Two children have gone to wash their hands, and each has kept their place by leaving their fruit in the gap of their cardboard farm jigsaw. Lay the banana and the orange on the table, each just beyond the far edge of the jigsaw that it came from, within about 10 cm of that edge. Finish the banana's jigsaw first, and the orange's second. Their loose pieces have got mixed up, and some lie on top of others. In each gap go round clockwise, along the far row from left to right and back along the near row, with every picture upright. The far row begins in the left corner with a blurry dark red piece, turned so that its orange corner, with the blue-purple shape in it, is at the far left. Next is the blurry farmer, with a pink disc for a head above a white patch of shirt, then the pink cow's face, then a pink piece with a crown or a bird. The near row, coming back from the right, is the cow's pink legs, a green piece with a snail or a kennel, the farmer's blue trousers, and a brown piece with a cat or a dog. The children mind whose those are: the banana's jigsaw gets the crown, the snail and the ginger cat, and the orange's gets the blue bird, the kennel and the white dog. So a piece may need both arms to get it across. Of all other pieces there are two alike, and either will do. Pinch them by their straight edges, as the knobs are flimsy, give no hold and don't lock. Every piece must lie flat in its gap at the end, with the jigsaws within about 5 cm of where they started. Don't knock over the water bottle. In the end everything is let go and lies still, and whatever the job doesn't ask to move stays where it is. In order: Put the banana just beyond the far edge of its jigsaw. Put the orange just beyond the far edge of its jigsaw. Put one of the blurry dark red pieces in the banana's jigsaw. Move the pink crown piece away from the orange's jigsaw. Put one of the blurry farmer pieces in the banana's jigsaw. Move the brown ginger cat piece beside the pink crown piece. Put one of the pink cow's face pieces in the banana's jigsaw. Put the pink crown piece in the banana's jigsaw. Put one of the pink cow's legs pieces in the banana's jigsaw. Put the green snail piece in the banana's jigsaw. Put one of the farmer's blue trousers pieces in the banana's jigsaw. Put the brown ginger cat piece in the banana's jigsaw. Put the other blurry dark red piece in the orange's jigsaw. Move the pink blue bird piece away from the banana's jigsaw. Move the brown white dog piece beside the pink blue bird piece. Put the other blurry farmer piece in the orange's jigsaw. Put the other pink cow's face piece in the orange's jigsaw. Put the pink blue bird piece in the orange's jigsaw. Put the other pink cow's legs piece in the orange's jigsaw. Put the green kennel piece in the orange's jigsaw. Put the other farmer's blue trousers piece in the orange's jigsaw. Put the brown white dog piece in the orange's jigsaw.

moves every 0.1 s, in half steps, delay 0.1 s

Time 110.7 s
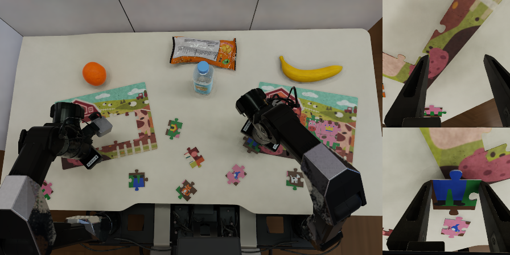C578 R544706284500600498586499449050 L421699272501600499572499431059

R568494514500472500500
R570496514500472500500
R570496514500472500500
R570494514502474500500
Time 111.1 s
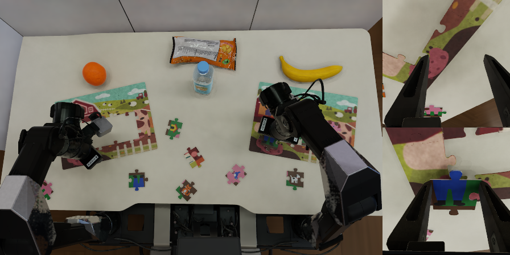C578 R556706286500600498596500471050 L421699272501600499572499431059

R566496514502484500500
R559498511
R544500508
R536500506
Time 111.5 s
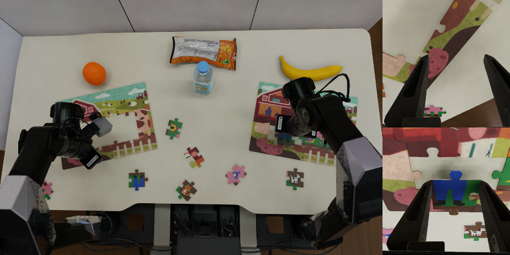C578 R567706289500600499598500481050 L421699272501600499572499431059

R531502504
R529502503
R521500502
R514502501
